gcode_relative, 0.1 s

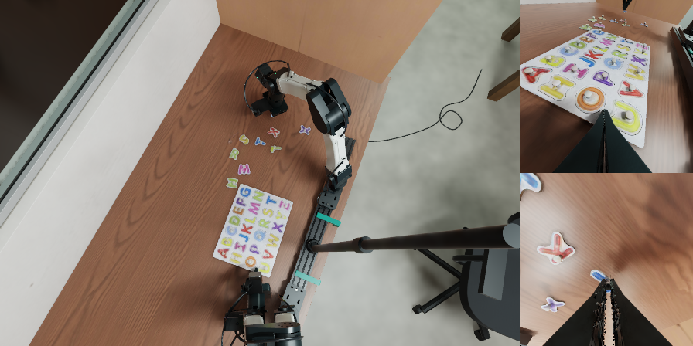R 340 -455 53, 8 -5 -100, 75 -65 9, 8. L 155 165 19, 34 -81 -47, -89 -44 13, 0. Camera 166 119 1115, 11 -27 -96, -92 -39 0

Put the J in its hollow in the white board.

T1 G91 G1 X-2.3 Y12.2 Z3.5 A0.5 B-0.2 C-3.3 S0.0
T2 G91 G1 X-0.2 Y0.5 Z0.0
